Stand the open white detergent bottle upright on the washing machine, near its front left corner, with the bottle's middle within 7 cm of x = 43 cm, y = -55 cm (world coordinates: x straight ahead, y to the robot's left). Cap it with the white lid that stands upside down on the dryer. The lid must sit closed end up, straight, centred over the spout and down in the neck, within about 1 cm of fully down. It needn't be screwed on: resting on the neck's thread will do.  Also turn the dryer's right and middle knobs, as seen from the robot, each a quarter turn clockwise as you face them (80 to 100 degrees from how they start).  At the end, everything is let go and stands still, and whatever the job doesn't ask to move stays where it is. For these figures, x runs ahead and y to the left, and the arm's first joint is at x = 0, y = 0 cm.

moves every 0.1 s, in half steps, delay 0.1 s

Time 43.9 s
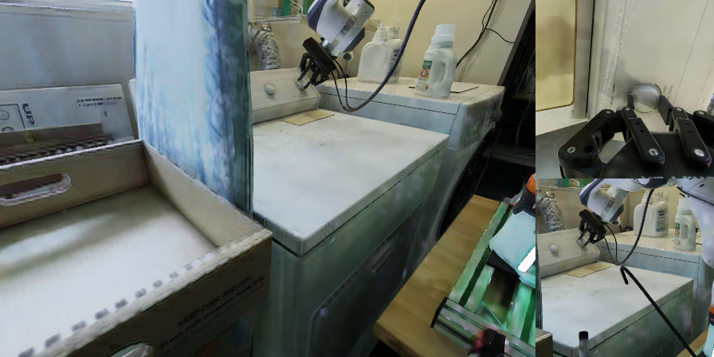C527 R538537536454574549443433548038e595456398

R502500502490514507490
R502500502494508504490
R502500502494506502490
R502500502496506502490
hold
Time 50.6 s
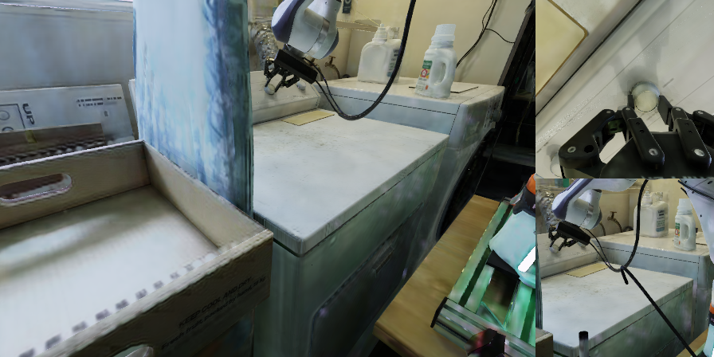C527 R505537507454575549412453490037e588450385

R502500496490512507490
R502500496481526517490
R502500496466552534490
R500500496455570546490
R500500496447582553490
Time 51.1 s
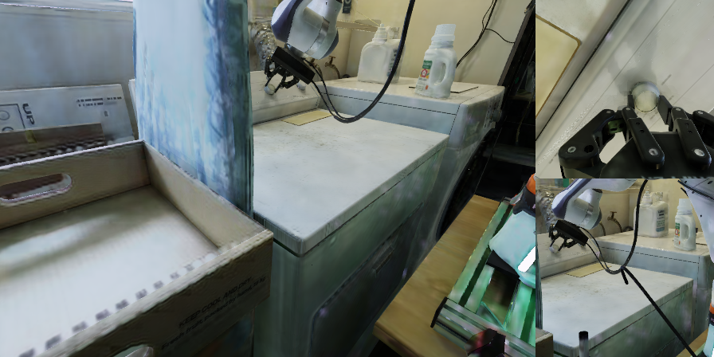C527 R505537507454574549420441513037e587450384

R500498496443588555490
R498498496441590557490
R498498498439590559490
R496496498439590561490
R496496498439590561490
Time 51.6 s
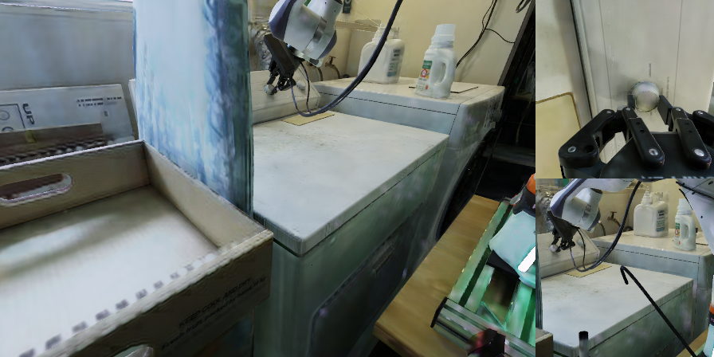C527 R505537507454574550468434568037e584451381

R496494500447578551490
R494494500456564542490
R494494502470542526490
R494494502481524517490
R494492502489512509490
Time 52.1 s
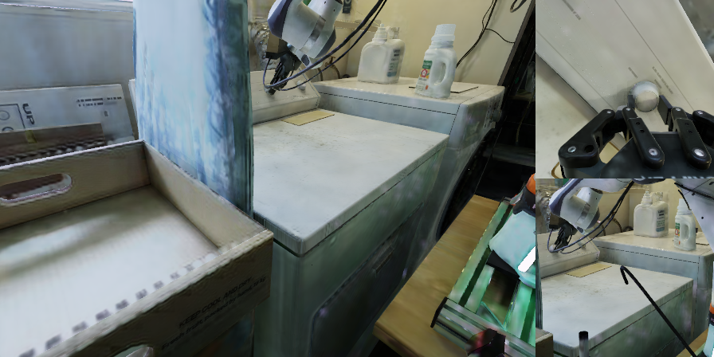C527 R505538506455574549512450586037e582451380

R494492502492506506490
R494492504494504504490
R494492504494502502490
R494492504494502502490
R494492504
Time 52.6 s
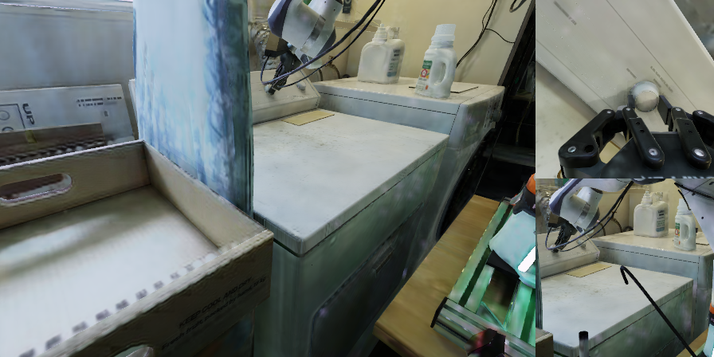C527 R505538506454574549514452587037e582451380

R494494504
R494494504
R494494504
R494494504
R494494504
R494494504498502500539
R494494504498502500539
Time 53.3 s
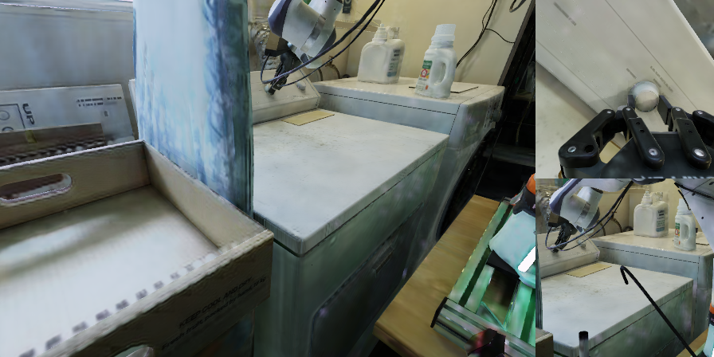C527 R505538506454575548514453587037e582451379

R494494504498500500539
R494496502498500500530
R492496502500500500520
R492496504500500500511
R492496504
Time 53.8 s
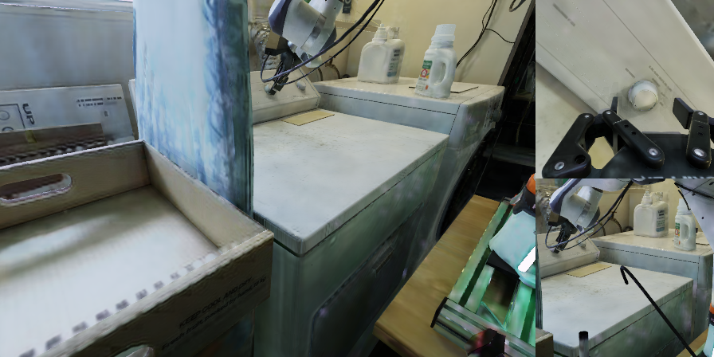C527 R505537506454575548515453587076e581451379

R496498504
R498502504
R500504504
R500504504
R500504504
R500504504
R515482489
R528458474
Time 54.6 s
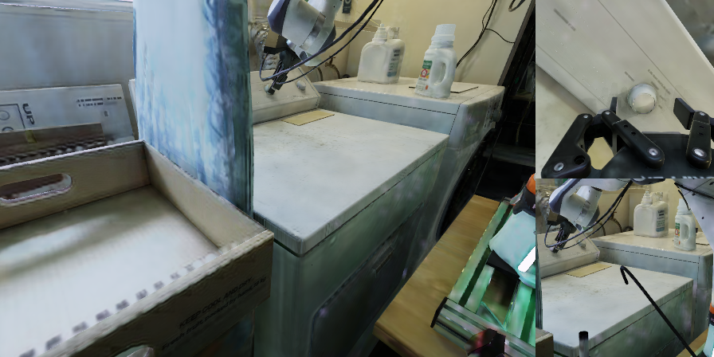C527 R505536506454575548515453587076e582450378

R543432454
R554414433
R554420425
R552434423494498504500
R540462434494498504500
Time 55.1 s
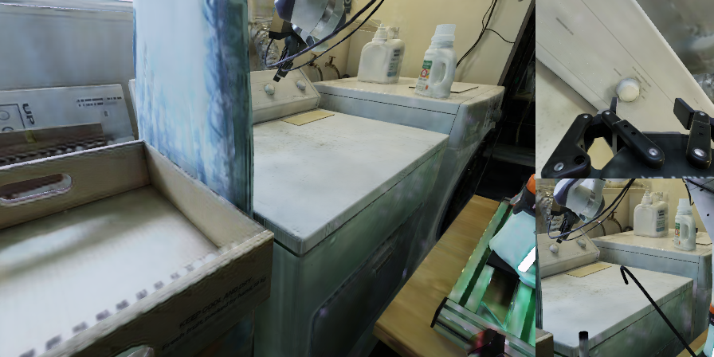C527 R511523502456574551515451586076e587444373

R529486450494498504500
R518500461
R514506471
R509504476
R507500478
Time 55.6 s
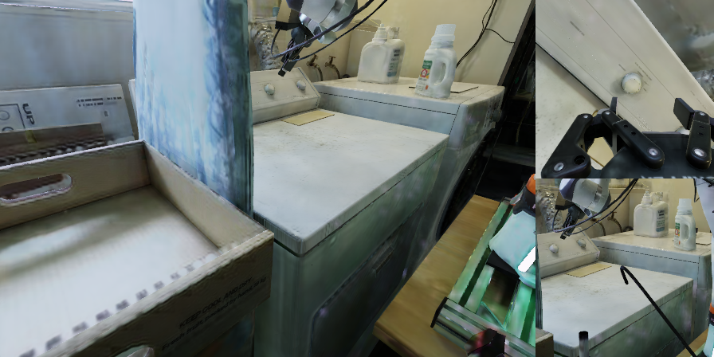C527 R514521498455575549515453587076e593440370

R507496480
R507494486
R504494492
R504496498
hold
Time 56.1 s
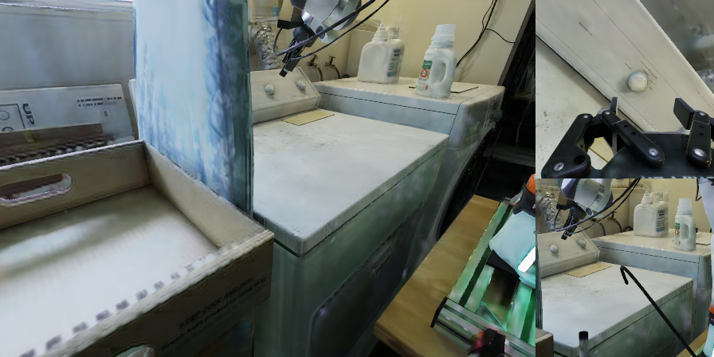C527 R515520495454575547516454588076e595438369

R500502506
R498502506
R498502506
R498502506
R498502504
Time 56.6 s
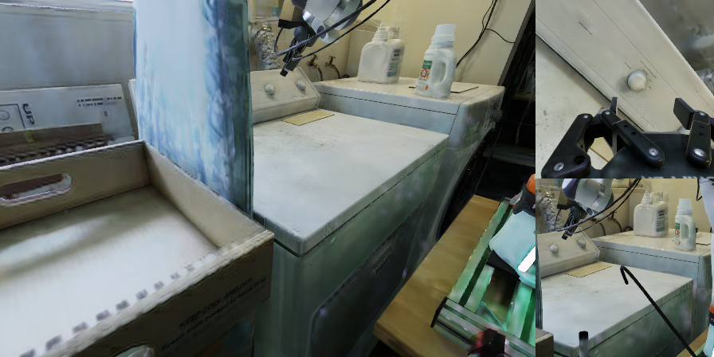C527 R515520496454575548515453587076e595438369

R498502504
R496502504
R496502504
R496502504
R498502504
R498502504
R498500504
R498498504
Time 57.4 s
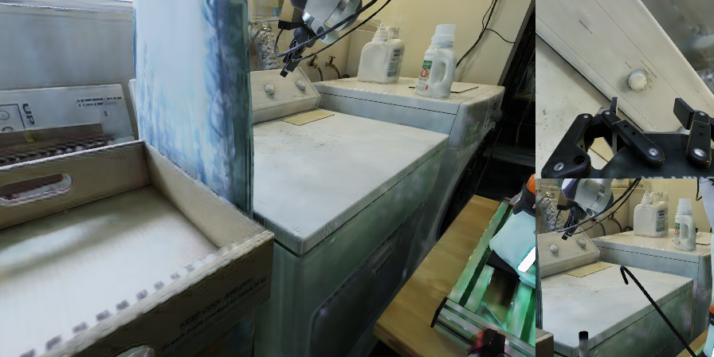C527 R515521496454575548515453587076e595438369

R498498504
R498498504
R498498504
hold
hold
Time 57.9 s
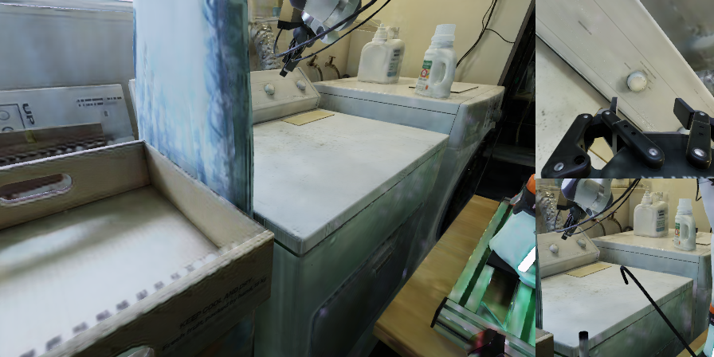C527 R514521496454575548515453587076e594438369

done
